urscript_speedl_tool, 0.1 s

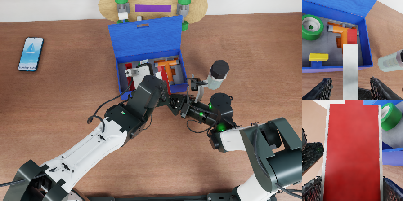R 49 777 317, -84 20 51, 42 83 37, 57. L 11 722 336, 29 62 73, 89 -46 4, 43. Camera 891, -1 93 37, 100 1 0

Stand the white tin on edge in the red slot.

speedl(in_tool([0.000, 0.000, 0.000, 0.00, 0.00, 0.00]), a=5) # right
rq_move(209) # right
speedl(in_tool([0.002, 0.002, 0.040, 0.00, 0.00, 0.00]), a=5) # left
rq_move(135) # left
